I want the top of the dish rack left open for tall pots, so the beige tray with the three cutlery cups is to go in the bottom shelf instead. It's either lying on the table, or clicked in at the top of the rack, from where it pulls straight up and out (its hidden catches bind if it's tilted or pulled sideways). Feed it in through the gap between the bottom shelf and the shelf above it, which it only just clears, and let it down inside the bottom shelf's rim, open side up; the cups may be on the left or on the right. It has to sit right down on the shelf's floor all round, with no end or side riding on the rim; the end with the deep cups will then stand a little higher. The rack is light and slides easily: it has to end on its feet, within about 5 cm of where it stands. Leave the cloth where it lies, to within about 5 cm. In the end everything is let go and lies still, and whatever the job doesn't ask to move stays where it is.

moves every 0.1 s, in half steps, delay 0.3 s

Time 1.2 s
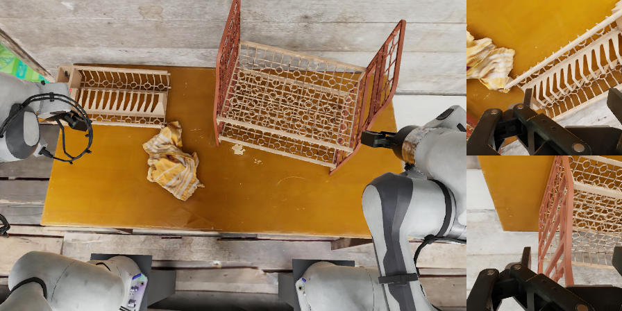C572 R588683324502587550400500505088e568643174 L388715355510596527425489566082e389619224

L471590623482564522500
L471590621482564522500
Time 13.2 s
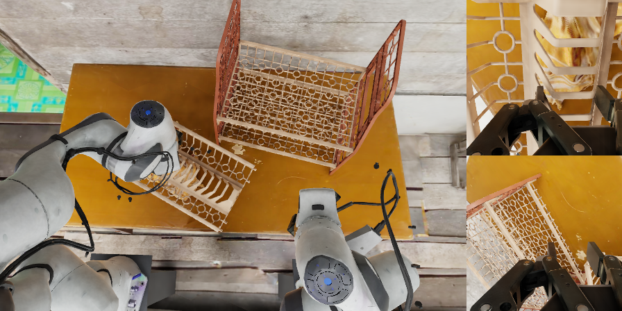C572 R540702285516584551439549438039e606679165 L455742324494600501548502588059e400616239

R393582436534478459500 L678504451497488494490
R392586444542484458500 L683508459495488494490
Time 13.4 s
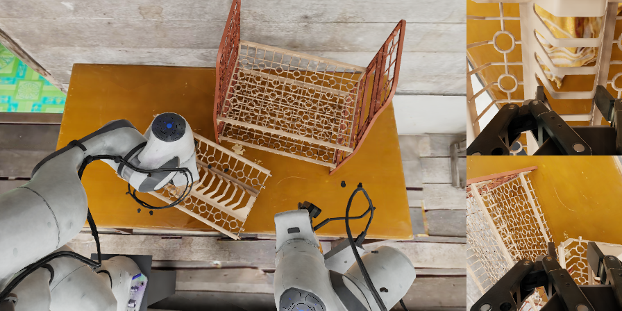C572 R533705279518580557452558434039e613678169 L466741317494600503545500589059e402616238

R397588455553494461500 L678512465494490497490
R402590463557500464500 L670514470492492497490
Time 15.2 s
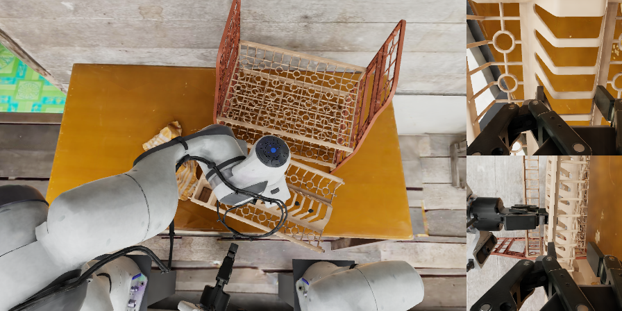C572 R499740265537501593499600499039e569682155 L514741306496600502537500593059e425619254

R495480509510500501500
R495480509510500501500
R495480509510500501500
R495482507510500503500
R495486507508500501500
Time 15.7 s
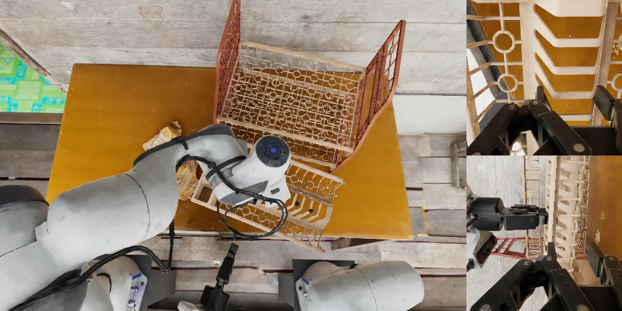C572 R499740265537501593499600499039e569682155 L514741306496600502537500593059e425619254

R494490503
R496494500
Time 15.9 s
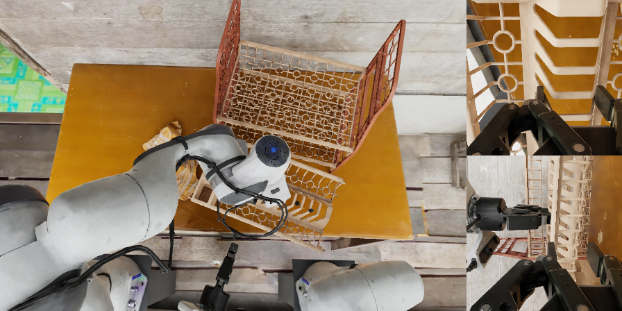C572 R499739265537500593499600501039e569683155 L514742307496600502537500593059e425619254

R496496500
hold
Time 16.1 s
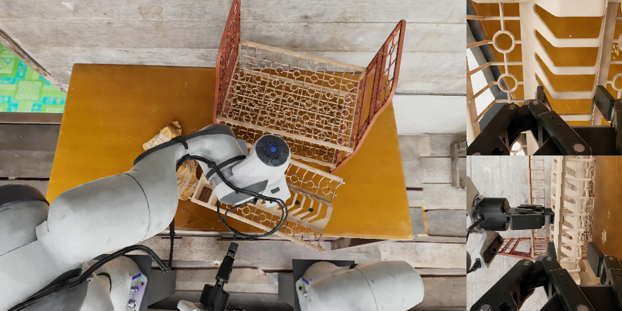C572 R499738266537498593498600503039e569684155 L514742307496600501537500593059e425619254

hold
hold
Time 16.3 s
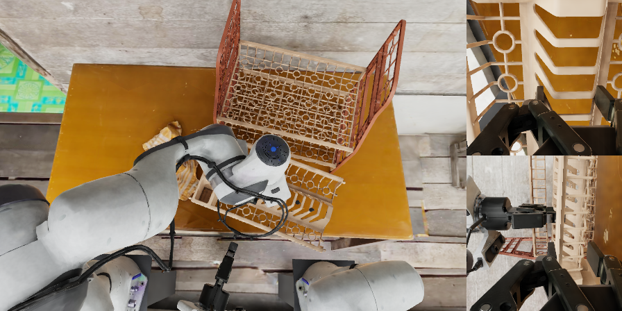C572 R498738266537497593498600504039e569685155 L514742306496600501537500593059e425619254

R503496512
R508496523
R518494544
R528492564498498500500
R531494571
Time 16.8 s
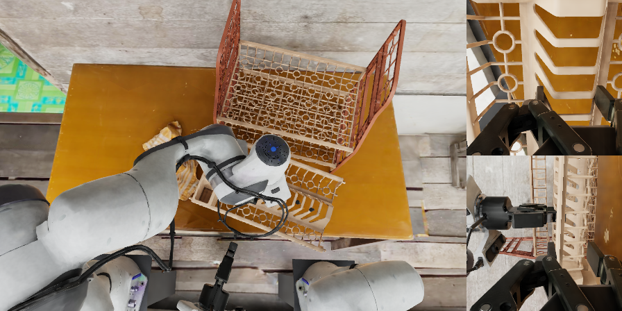C572 R498737266537497593498600504039e569685155 L514742306496600501537500593059e425619254

R531494571
R528494562
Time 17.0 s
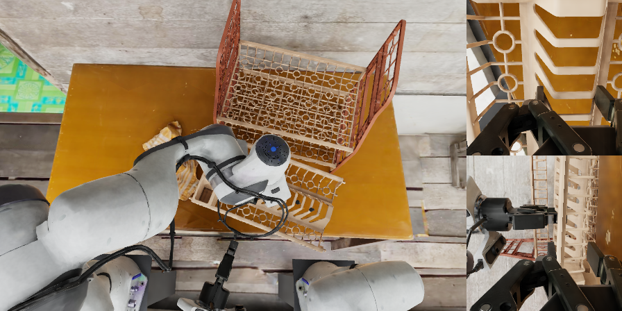C572 R499737269538497592498600505039e568685155 L514742306496600501537500593059e425619254

R521496552
R516498543
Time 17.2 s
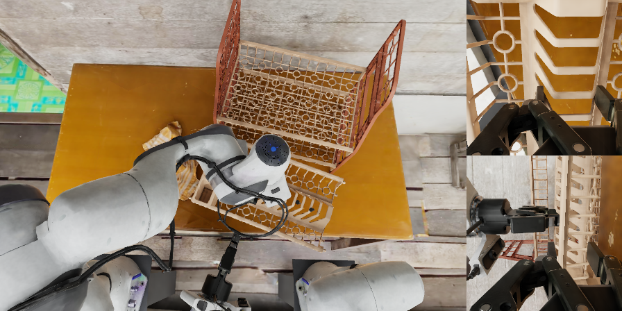C572 R502737274538497592498600505039e568686155 L514742306496600501537500593059e425619254

R513500535
R510500525
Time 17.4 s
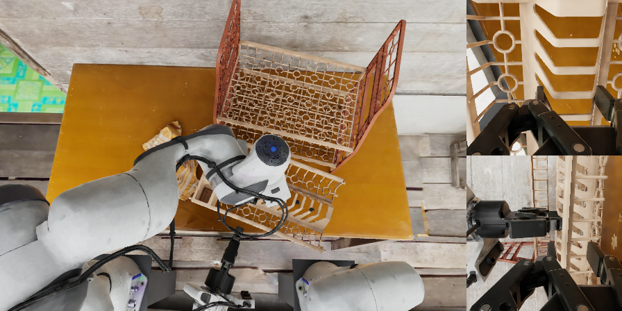C572 R503736278538497592497600505039e568686154 L514742306496600501537500593059e425619254

R508502519
R505502514
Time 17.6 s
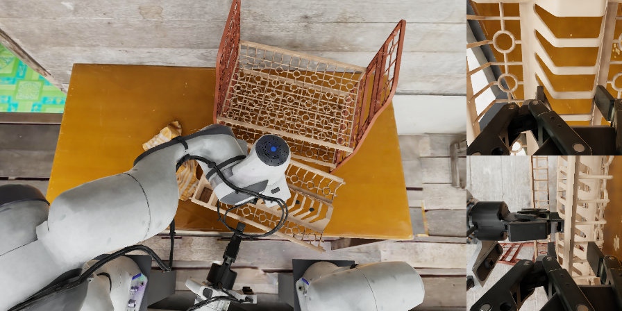C572 R504736279538497592497600505039e567686154 L514742306496600501537501593059e425619254

R503502512
R503502512
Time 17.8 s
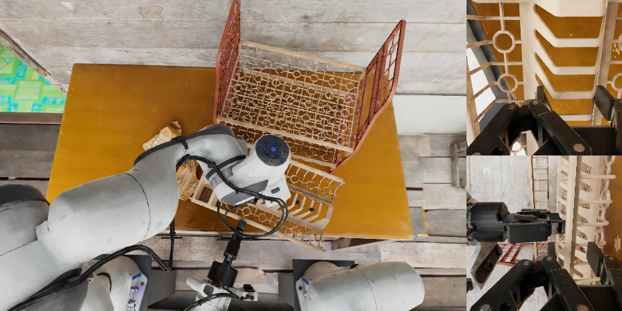C572 R504736281538497592497600505039e567686154 L514742306496600501537501593059e425619254

R503502512
R503502512
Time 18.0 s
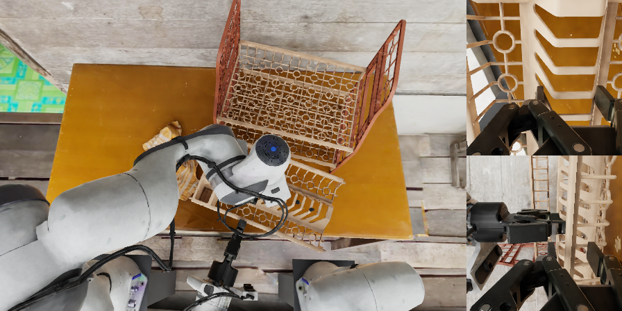C572 R504736281538497592497600505039e567686154 L514742306496600501537501593059e425619254

R505500510
R505500506
R504500502
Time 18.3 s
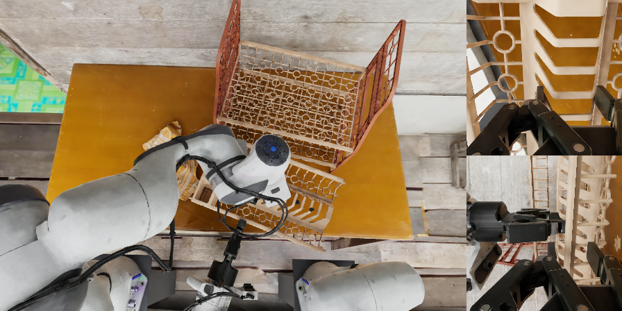C572 R504736281537497593497600504039e567686154 L514742306496600501537501593059e425619254

hold
hold
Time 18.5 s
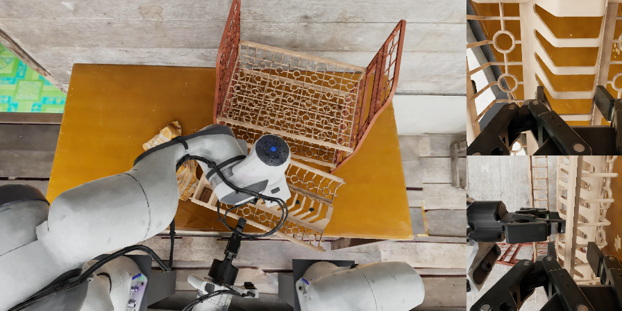C572 R505736282537497593497600504039e567686154 L514742306496600501537501593059e425619254

hold
R502502498498498498460
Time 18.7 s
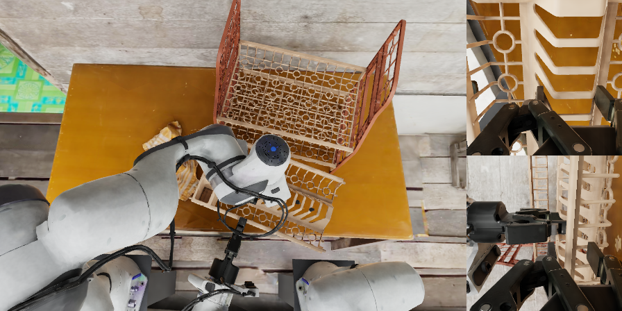C572 R505736282537497593497600504039e567686154 L514742306496600501537501593059e425619254

R502502498498498500460
R502500498498500500461
R504500498500500500476
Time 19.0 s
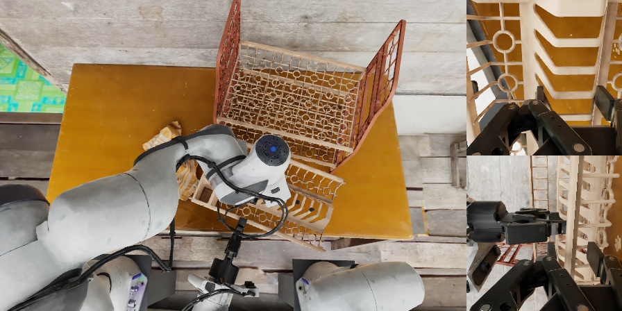C572 R505736282537497593497600504039e567686154 L514742306496600501537501593059e425619254

R506500497500500500492 L498502496500500500460
R506500497500500500493 L498502496500500500460
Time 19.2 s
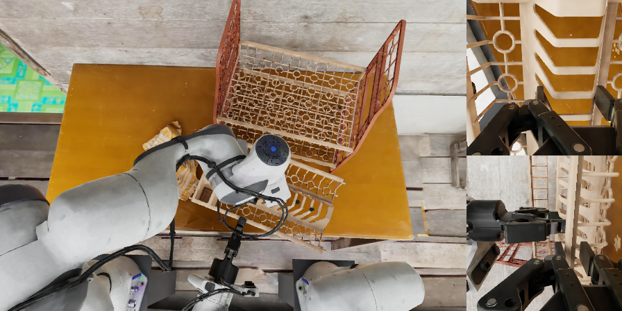C572 R504736282536498593498600504008e567686154 L515741307497600501537500593058e425619254

R506500497500500500493 L498502496500500500460
R506500497500500500493 L498502496
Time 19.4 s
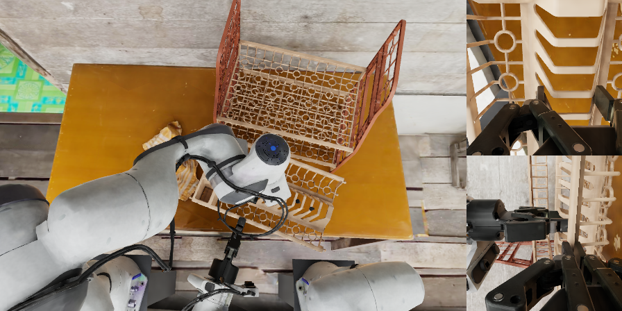C572 R504736282536498593498600504007e567686154 L515741307497600501537500593058e425619254

R506500497 L498502496
R506500497 L498502496
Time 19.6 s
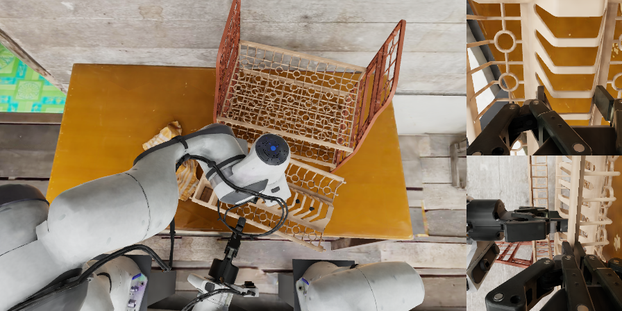C572 R504736282536497593498600504007e567686154 L515741307497600501537500593058e425619254

R506500497 L498502496
R504500498 L498502496
R504500498 L498502496
L496502496
L496502496
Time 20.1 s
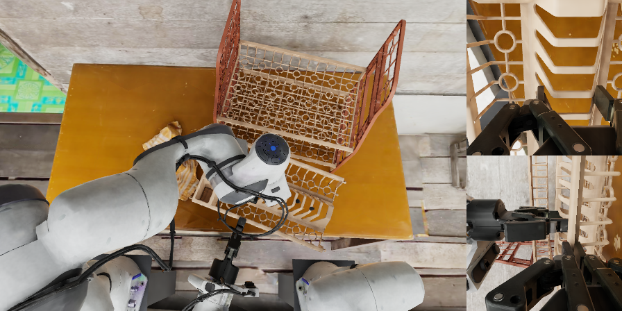C572 R504736282536497593498600504007e568686154 L515741307497600501537500593058e425619254

L496502496
L496502496
